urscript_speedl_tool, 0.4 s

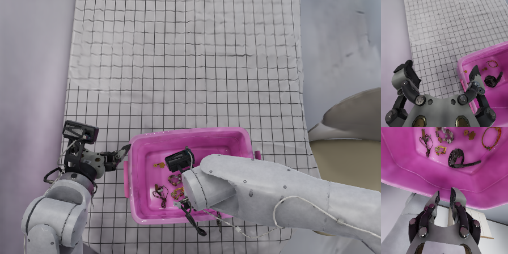R 54 802 -8, -5 99 -15, 91 11 41, 25. L -190 752 148, 18 60 78, 98 0 -22, 121. Camera 996, 4 97 23, 100 -4 0

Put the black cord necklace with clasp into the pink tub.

speedl(in_tool([-0.102, 0.046, -0.074, 0.01, -0.06, 0.00]), a=5) # right
rq_move(202) # right
speedl(in_tool([0.000, 0.000, 0.000, 0.00, 0.00, 0.00]), a=5) # left
rq_move(0) # left
